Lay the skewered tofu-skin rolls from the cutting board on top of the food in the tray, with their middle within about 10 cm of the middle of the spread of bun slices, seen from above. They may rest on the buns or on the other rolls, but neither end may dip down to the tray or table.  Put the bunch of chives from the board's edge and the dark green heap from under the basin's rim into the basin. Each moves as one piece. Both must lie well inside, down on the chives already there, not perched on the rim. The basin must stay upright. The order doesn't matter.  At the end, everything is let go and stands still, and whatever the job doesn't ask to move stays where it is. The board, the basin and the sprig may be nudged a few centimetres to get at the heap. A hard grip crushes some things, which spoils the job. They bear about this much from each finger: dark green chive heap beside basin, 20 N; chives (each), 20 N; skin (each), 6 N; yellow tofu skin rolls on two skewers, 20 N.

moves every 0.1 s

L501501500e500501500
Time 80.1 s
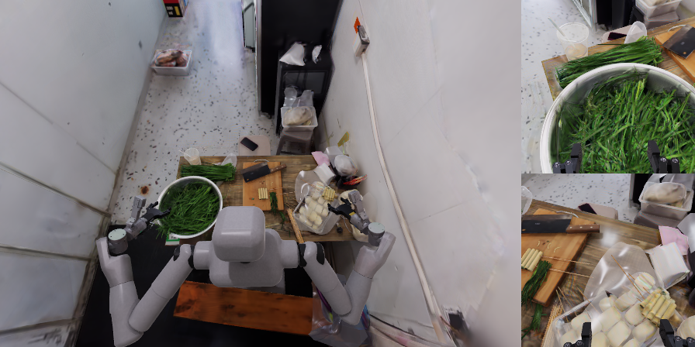C563 R596762348467558574591499542070e588754233 L381765341531556577593498464070e390733217

L502503501500500498500e500505501
L505506503501501496500e499511503
L508509505501501494500e499516505
L512512508502502493500e498521507
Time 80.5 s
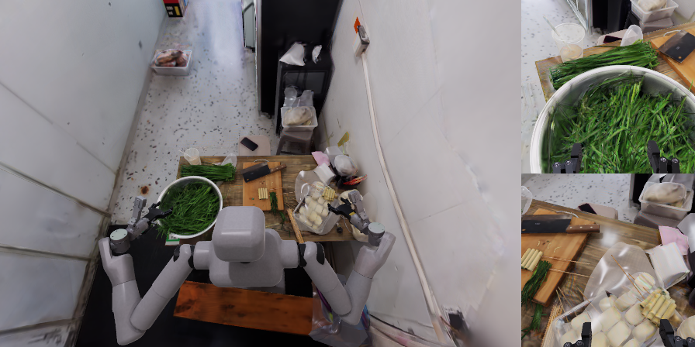C563 R596762348467558574591499542070e588754233 L383768342535553577593493463070e390738219

L516514511502503491500e498526510
L520515513502504490500e497530513
L525515516503506489500e497532517
L531515519503507488500e497534520
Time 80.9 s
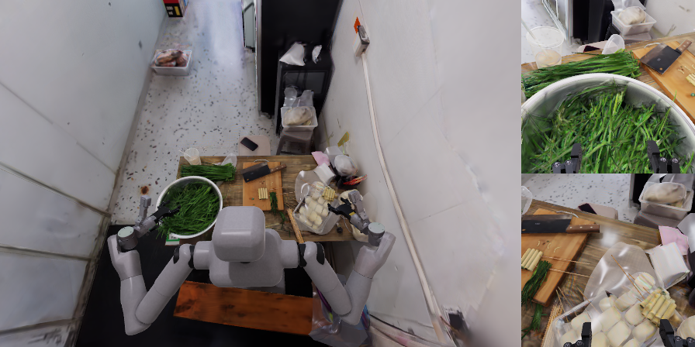C563 R596762348467558574591499542070e588754233 L392775347547545576588481457070e389749225

L537515522502508488500e497535525
L544513524502511488500e497536529
L549510525503513489500e496535534
L554507526503514490500e497533538
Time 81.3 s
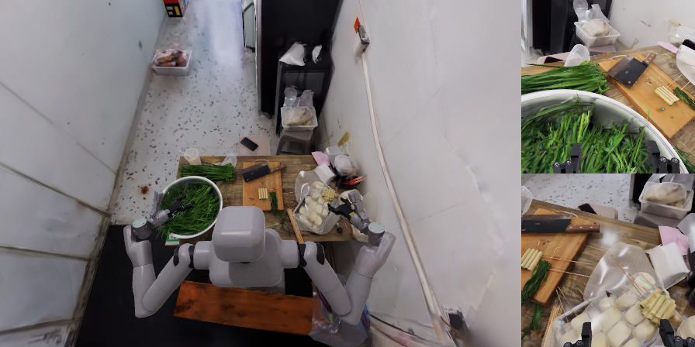C563 R596762348467558574591499542070e588754233 L410781356565535568576468443070e388763237

L558505525502516491500e497530542
L561502523502518492500e496527546
L563499521502519494500e496523549
L564498518502519497500e497518550
